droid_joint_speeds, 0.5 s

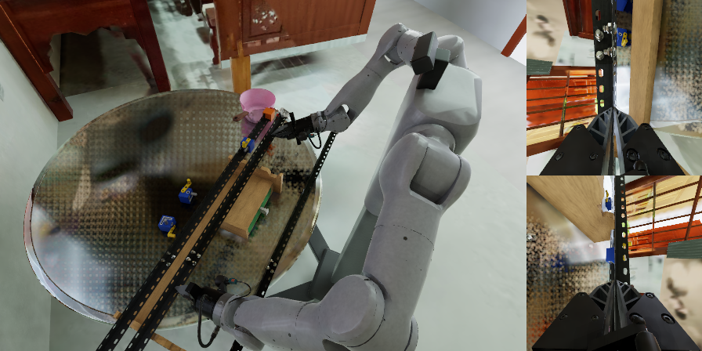R joints -35 -27 -23 -103 -7 15 -36, 443 -151 124, 84 47 -27, 30 -1 95, 2. L joints 74 -9 -20 -79 3 -3 36, 440 507 119, 95 0 -31, -31 0 -95, 2. Camera 120 640 940, 26 -56 -78, -91 -42 0

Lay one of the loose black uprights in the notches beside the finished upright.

[-0.04, -0.05, 0.00, 0.08, -0.01, -0.01, -0.09, 1.00, 0.01, -0.07, 0.01, 0.08, 0.02, -0.02, 0.08, 1.00]
